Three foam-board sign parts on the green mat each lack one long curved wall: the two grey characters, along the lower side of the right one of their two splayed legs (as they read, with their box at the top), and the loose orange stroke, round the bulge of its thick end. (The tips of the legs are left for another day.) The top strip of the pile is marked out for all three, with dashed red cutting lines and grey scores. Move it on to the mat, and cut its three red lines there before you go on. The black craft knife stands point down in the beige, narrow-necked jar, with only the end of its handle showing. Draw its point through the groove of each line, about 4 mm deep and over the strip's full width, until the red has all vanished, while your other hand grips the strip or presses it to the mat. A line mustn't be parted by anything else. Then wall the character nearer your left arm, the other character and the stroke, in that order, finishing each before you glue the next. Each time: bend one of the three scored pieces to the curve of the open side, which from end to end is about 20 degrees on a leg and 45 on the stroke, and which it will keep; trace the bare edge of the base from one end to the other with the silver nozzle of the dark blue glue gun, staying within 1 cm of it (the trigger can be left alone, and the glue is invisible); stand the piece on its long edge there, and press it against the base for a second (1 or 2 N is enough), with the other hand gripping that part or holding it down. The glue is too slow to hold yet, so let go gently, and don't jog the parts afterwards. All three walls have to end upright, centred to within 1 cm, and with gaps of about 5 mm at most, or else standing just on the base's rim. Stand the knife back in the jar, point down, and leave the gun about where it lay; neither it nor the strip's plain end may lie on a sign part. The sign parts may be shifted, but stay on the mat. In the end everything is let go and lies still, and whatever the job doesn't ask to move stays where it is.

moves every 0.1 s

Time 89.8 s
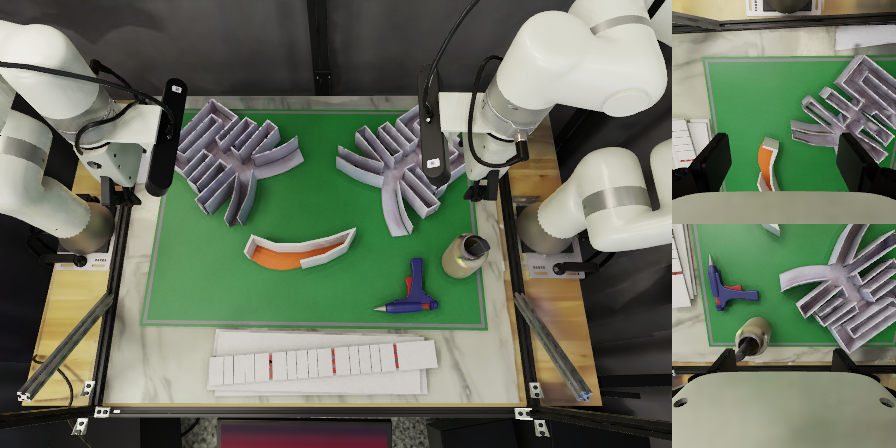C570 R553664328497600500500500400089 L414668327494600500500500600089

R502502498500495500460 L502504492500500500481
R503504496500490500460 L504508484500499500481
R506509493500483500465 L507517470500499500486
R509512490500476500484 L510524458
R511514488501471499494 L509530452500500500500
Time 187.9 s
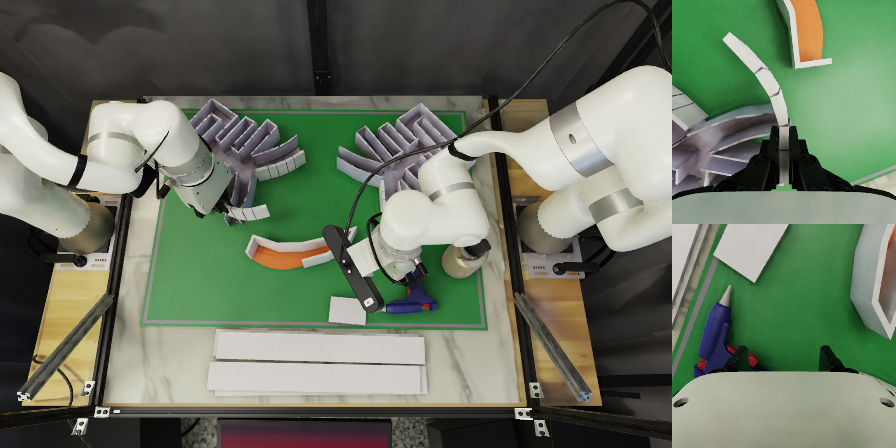C570 R525723305500600500542500409069 L437713332508600495457499410007

R477495512501537500500 L514502477
R477495511501536501500 L515502477500500500494
R477496511500536500500 L515502477
R477496512500536500500 L515501476
R477495512501536500500 L515501476500500500494
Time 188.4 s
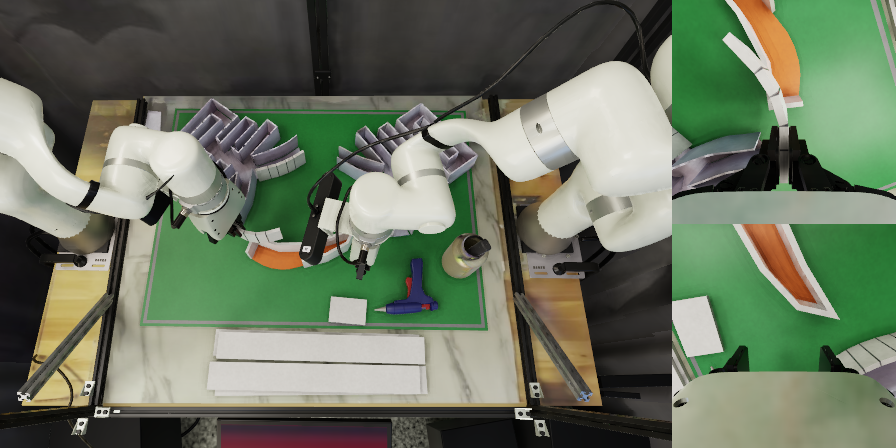C570 R512721311501600501470501405069 L445714319508600495457499410007

R478495512500536500500 L515502478
R476495512500536501500 L514502479
R477495512501537500500 L512501481
R477495512500537500500 L511501483500500499494
R478496511500533500500 L509501486
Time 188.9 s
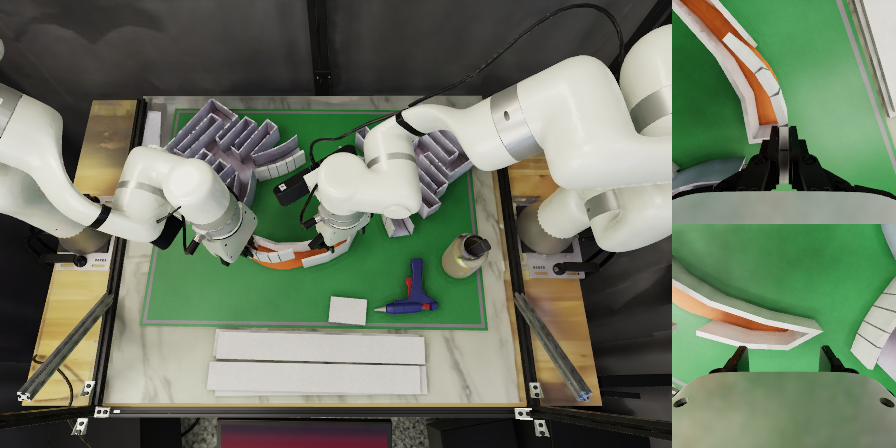C570 R500719317502600501414502449069 L452715309509599495458500409007

R481496510501530500500 L507501489
R486497507500521500500 L506501492
R490498504500512500500 L504501495
R495499502500506500500 L502500498
hold
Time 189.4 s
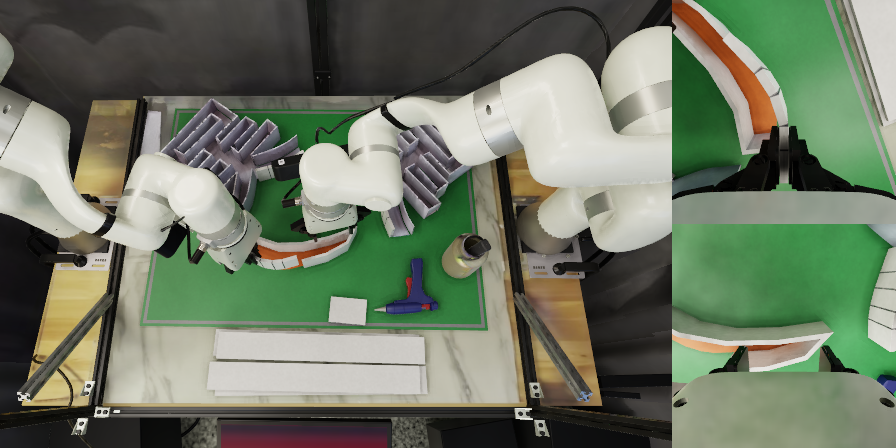C570 R495718320502600500403502476069 L453715306509599495457500410007

hold
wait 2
R491505500 L501509500
R482510499 L501519500
R480519498 L498532501499499501494
R480525498 L498540501
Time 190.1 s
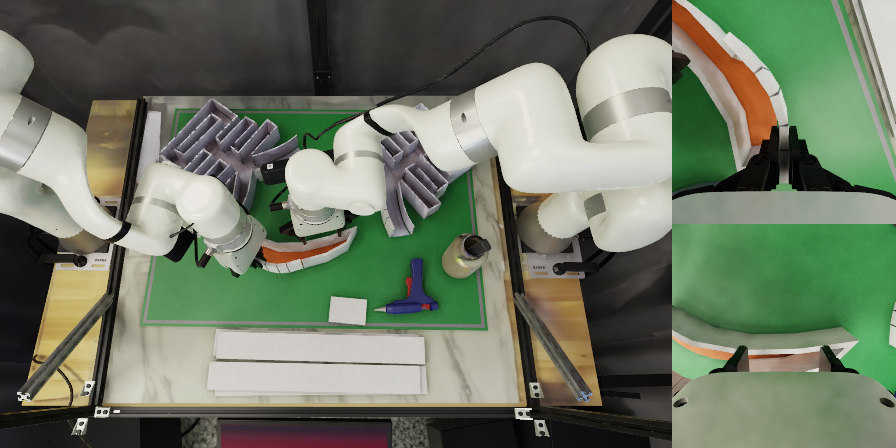C570 R488723320502600500403502476069 L455724306511599494458499409007

R490521499 L496534502
R498514500 L496524501
R499505500 L499512503
R501503499 L499506506
R502503499 L501501506
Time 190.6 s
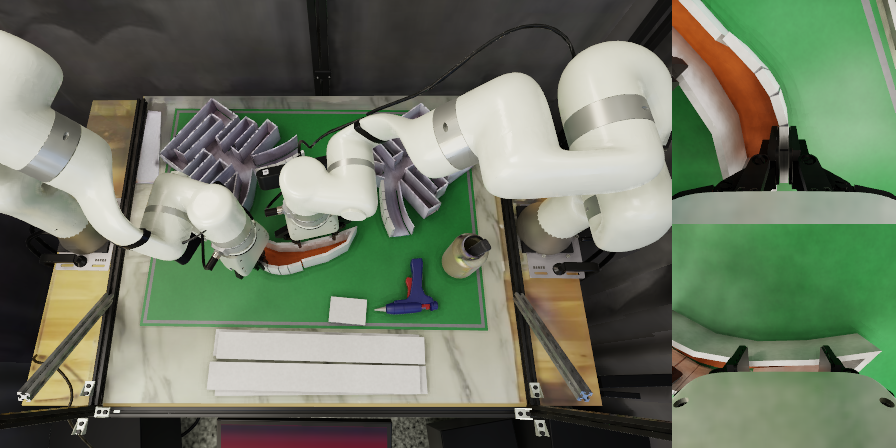C570 R485728320501600500403501476069 L454732307509599495458499409007

R502503500 L500501506
R502503500 L500500503
R502503500
R502503500
R502503500
R502503500
R502503500
R502503500
R502503499
R502503499
R502503500
R502503500
R502503499
R502503499
R502503500
R502503500
R502503499
R502503499
R502502500
R502503500
R502503499
R502502499 L500500500500500499516
R502502500 L500500500500500499516
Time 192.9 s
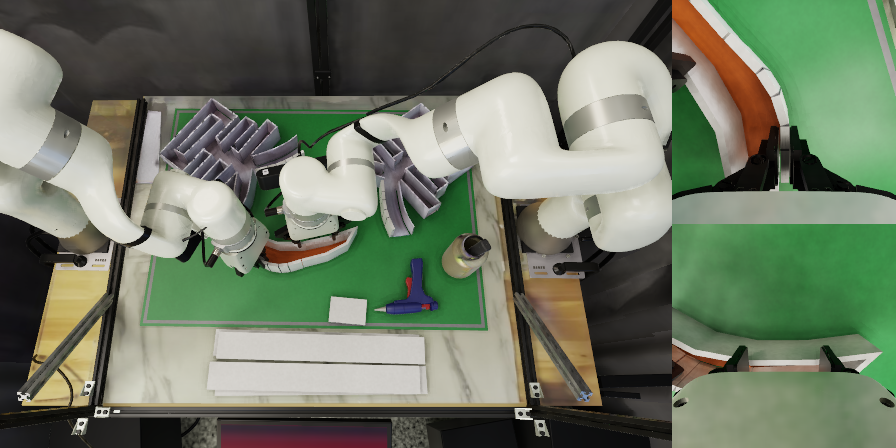C570 R485728320501600500403501476069 L454732308510599495458499409013

R502502500 L500501500500500500513
R502502499
R502502499 L500494500
R502503500 L500487500
R502497500 L500471500
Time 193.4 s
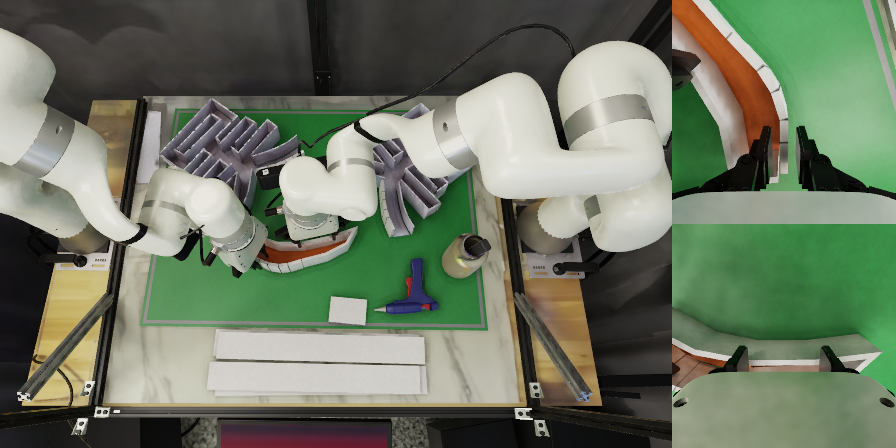C570 R486727320502600500403502476069 L453729309508600495458499409021

R502490500 L498459500
R503475499 L485453500
R505463499 L469454500
R523460499 L460458500
R542462499 L460461500
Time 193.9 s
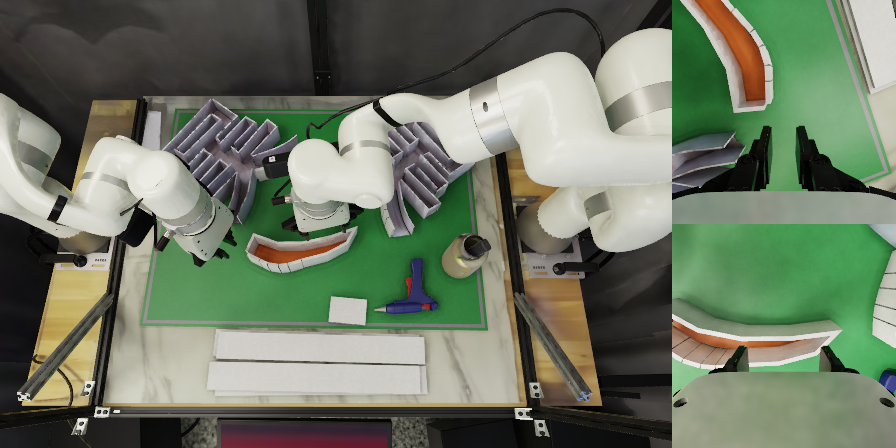C570 R493712319502600500403502476069 L439707309508600495459499409021

R552468499 L471471500
R552473499 L482480500
R540481500 L491491500
R526487500 L499497499
R513495500
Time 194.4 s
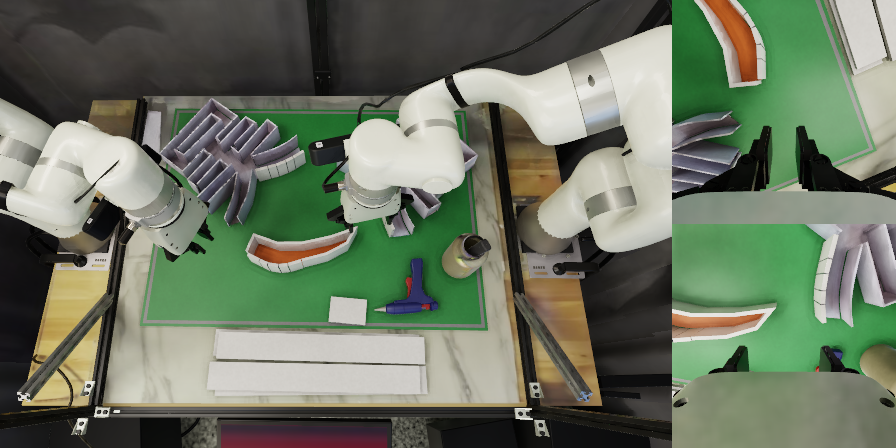C570 R513701319502600500403502476069 L432700309510599494458499409021

R503499500
hold
hold
hold
hold
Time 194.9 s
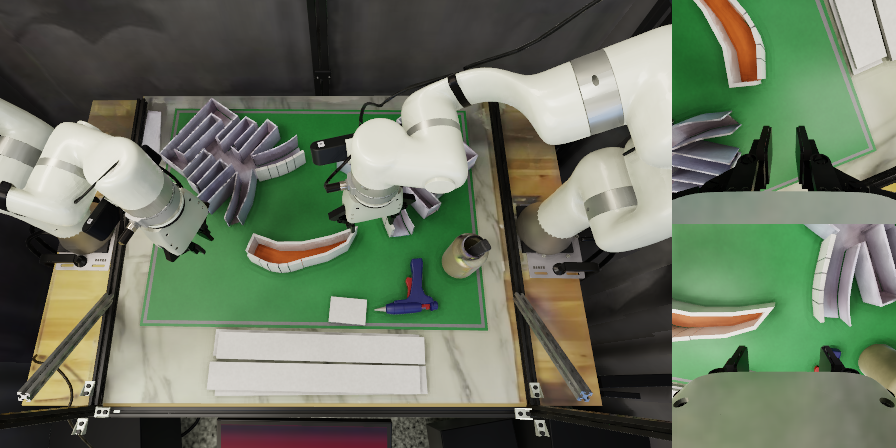C570 R513701319502600500403502476069 L432700309510599494458499409021

hold
hold
hold
hold
hold
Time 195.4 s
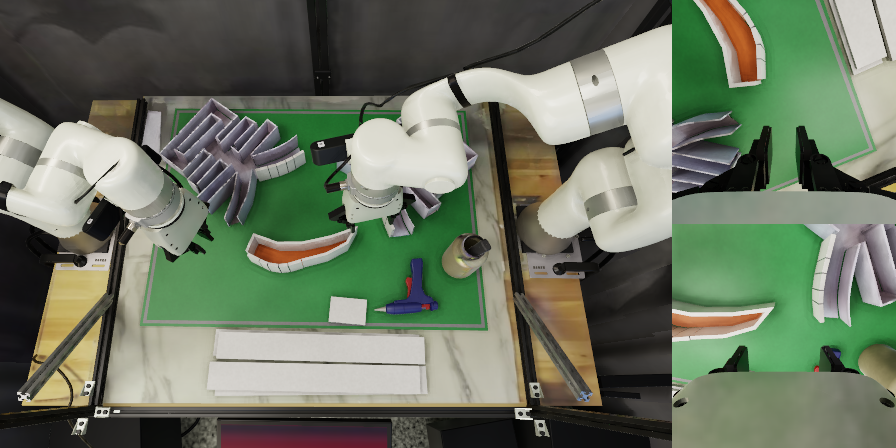C570 R513701319502600500403502476069 L432700309510599495458499409021

hold
hold
hold
hold
hold
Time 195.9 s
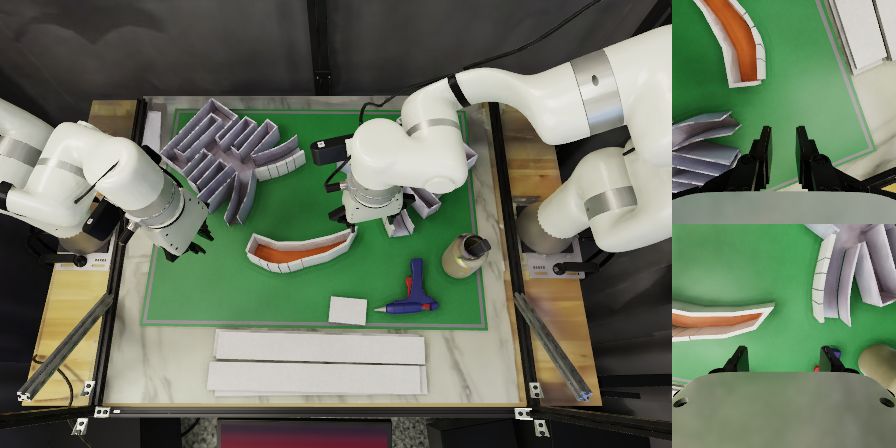C570 R513701319502600500403502476069 L432700309510599495458499409021

done
